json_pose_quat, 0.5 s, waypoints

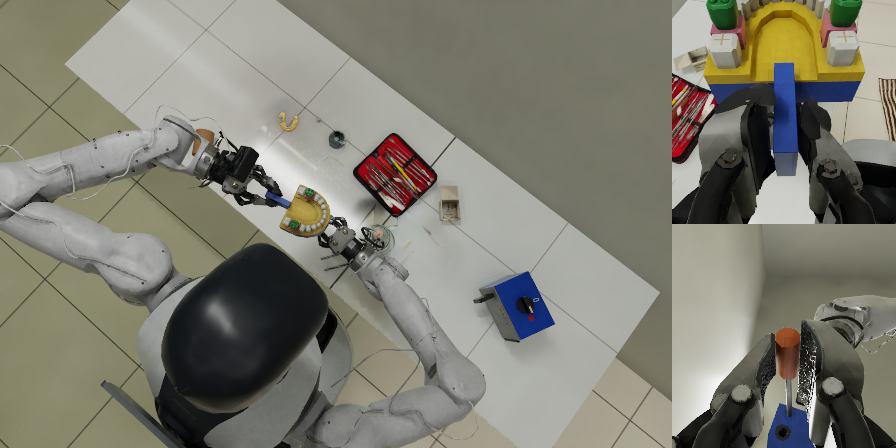R 328 106 177, 3 100 7, -100 3 -2, 14. L 279 165 361, 24 -94 -26, -97 -25 1, 13. Camera 172 -92 1348, 15 12 -98, 64 -77 0
{"right": {"position": [0.328, 0.106, 0.177], "rotation": [0.530, -0.478, 0.485, 0.506], "gripper": 0.014}, "left": {"position": [0.279, 0.165, 0.361], "rotation": [0.374, 0.629, -0.487, 0.477], "gripper": 0.013}}

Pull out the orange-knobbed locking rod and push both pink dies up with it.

{"right": {"position": [0.315, 0.062, 0.177], "rotation": [0.407, -0.709, 0.416, 0.398], "gripper": 0.000}, "left": {"position": [0.280, 0.165, 0.361], "gripper": 0.000}}
